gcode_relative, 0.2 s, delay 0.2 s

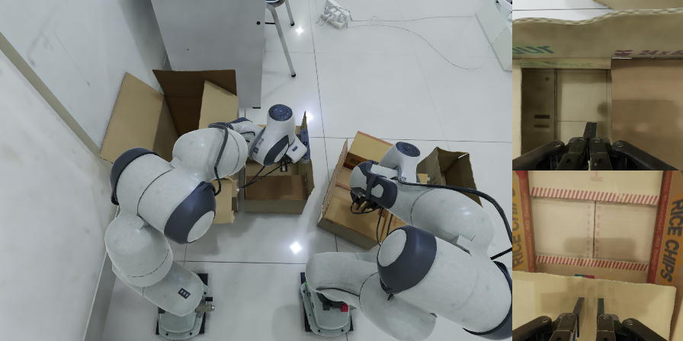R 272 -408 136, -13 5 -99, -41 -91 0, 17. L 439 -119 172, 5 -13 -99, -100 1 -5, 1. Camera -116 20 1165, 47 -3 -88, -2 -100 2

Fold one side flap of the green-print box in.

T1 G91 G1 X4.6 Y-2.0 Z19.0 A0.2 B-0.8 C1.1 S0.0
T2 G91 G1 X6.3 Y-12.9 Z-13.7 A-1.6 B0.5 C0.2 S0.4
